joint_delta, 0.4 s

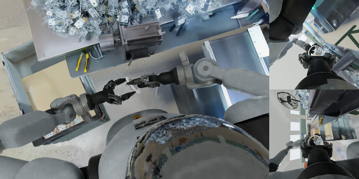R joints -75 27 -8 122 117 -31 -5, 247 -3 80, 16 94 -30, -5 -29 -95, 86. L joints 13 -27 90 -107 89 26 -42, 247 -6 78, 8 -100 -1, 73 6 -68, 101. Camera 85 35 910, 17 -5 -98, -30 -95 0

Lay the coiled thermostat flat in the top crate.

R527485464499505518489481 L501491498495504499512466
